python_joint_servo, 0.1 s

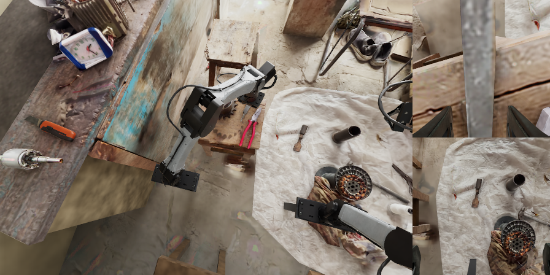R joints -12 77 99 -84 -5 -11, 276 -352 311, 49 -1 -87, 0 -100 2, 98. L joints -33 134 109 -56 -3 -17, 415 51 18, 16 -4 -99, -27 -96 -1, 44. Camera -16 73 786, 27 17 -95, 23 -97 -11
right.servo_j([-0.211, 1.339, 1.728, -1.459, -0.092, -0.194])
right.gripper.move(0.098)
left.servo_j([-0.578, 2.342, 1.909, -0.984, -0.056, -0.294])
left.gripper.move(0.044)

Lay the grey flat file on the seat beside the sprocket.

left.servo_j([-0.578, 2.341, 1.886, -0.963, -0.057, -0.293])
left.gripper.move(0.042)
